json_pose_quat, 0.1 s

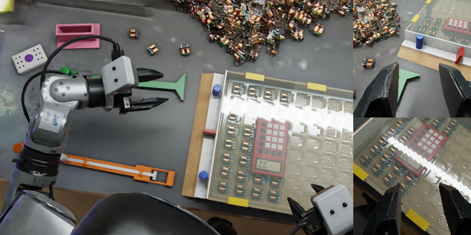R 211 -163 98, 42 58 -70, 83 -55 4, 40. L 267 140 89, 60 -72 -35, -76 -65 2, 41. Camera 100 17 724, 20 11 -97, 47 -88 0
{"right": {"position": [0.211, -0.163, 0.098], "rotation": [0.167, -0.808, -0.444, -0.349], "gripper": 0.040}, "left": {"position": [0.267, 0.140, 0.089], "rotation": [0.247, 0.748, -0.340, 0.514], "gripper": 0.041}}

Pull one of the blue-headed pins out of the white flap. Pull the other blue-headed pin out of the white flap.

{"right": {"position": [0.209, -0.154, 0.098], "rotation": [0.169, -0.798, -0.467, -0.342]}, "left": {"position": [0.277, 0.127, 0.085], "rotation": [0.255, 0.738, -0.363, 0.509], "gripper": 0.040}}
